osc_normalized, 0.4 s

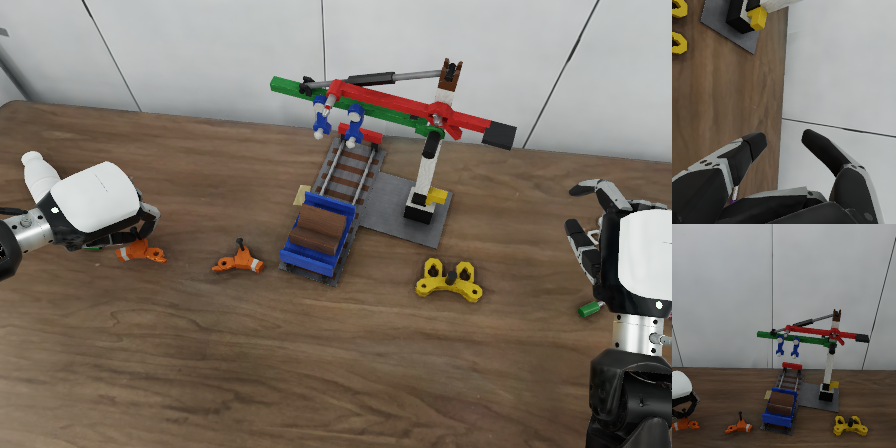R 527 -302 186, 75 26 -61, 62 6 79, 29, tips -9 130 178, -6 180 173, -12 129 110, -34 125 105, -51 127 109. L 489 298 52, 2 -5 -100, 52 -85 5, 4, tips 49 144 166, 45 169 160, 41 132 105, 62 128 97, 78 128 96. Camera 170 -50 759, 46 6 -88, 12 -99 -1

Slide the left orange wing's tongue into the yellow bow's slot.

[0.000, 0.000, 0.000, 0.000, 0.000, 0.000, 0.36, 0.000, 0.000, 0.000, 0.000, 0.000, 0.000, 0.000, 0.000, 0.000, 0.000, 0.000, 0.000, 0.000, 0.000, 0.000, -0.019, 0.002, 0.052, 0.001, 0.000, 0.001, 1.00, 0.000, 0.000, 0.000, 0.000, 0.000, 0.000, 0.000, 0.000, 0.000, 0.000, 0.000, 0.000, 0.000, 0.000, 0.000]
